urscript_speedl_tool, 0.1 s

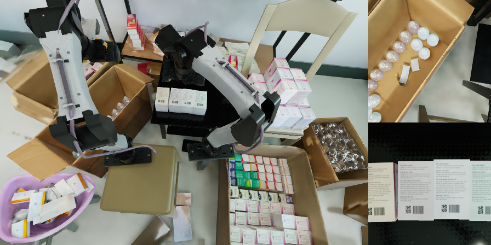R 21 541 431, 2 92 39, 100 1 -9, 94. L -273 475 457, -2 88 47, 100 -2 9, 94. Camera 790, 4 91 41, 100 -4 0

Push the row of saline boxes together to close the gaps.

speedl(in_tool([0.000, 0.000, 0.000, 0.00, 0.00, 0.00]), a=5) # right
rq_move(0) # right
speedl(in_tool([0.000, 0.000, 0.000, 0.00, 0.00, 0.00]), a=5) # left
rq_move(0) # left
